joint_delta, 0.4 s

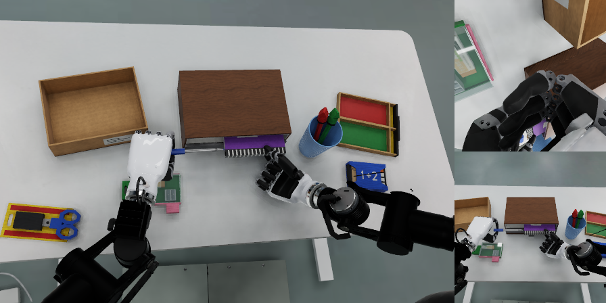R joints 60 -21 -4 84 72 -24 19, 460 -39 64, 94 35 0, 0 0 -100, 13, tips -44 126 182, -48 163 202, -49 123 148, -68 130 138, -87 137 128. L joints -19 27 -36 -90 127 17 31, 445 168 74, 38 -56 -73, 89 1 46, 11, tips 36 117 189, 39 166 199, 43 125 148, 65 130 140, 85 134 133. Camera 136 203 911, 34 -17 -92, -4 -99 17

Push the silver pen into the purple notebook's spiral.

R500500500500500500500487t500500500 L541462498543604574507489t500500500i500500500
